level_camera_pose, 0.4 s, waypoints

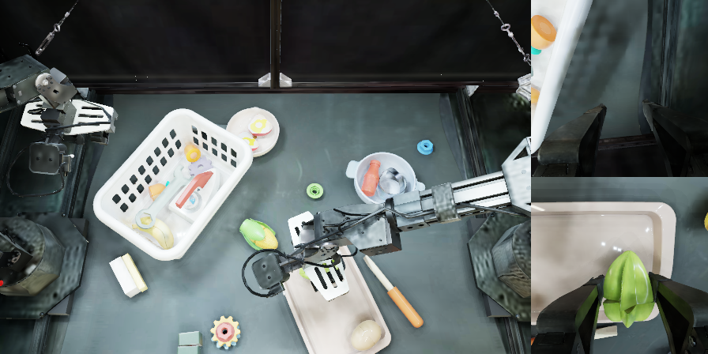R 83 819 214, -1 100 1, -39 -1 92, 42. L -336 714 431, 0 100 6, -100 -1 7, 35. Camera 851, -1 90 44, 100 1 0
R521705303499600501461499592042 L416679358500600506400499507035

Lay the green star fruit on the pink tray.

R522705303499600501461499592034 L416679358500600506400499507036
